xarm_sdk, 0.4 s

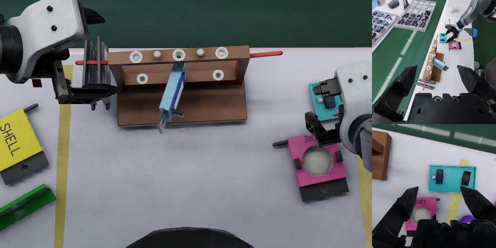R 288 -214 38, 48 11 -87, 22 -98 0, 81. L 302 101 251, 19 -74 -64, -97 -25 1, 82. Camera 87 5 847, 22 1 -98, 0 -100 -1
right.set_servo_cartesian([288.0, -213.5, 38.3, -180.0, -29.7, 12.5])
right.set_gripper_position(842)
left.set_servo_cartesian([302.1, 101.3, 251.4, 179.2, -50.1, -74.7])
left.set_gripper_position(845)

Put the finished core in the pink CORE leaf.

right.set_servo_cartesian([289.8, -216.9, 40.9, -180.0, -29.9, 11.7])
right.set_gripper_position(850)
left.set_servo_cartesian([302.2, 101.1, 251.2, 179.2, -50.1, -74.7])
left.set_gripper_position(850)
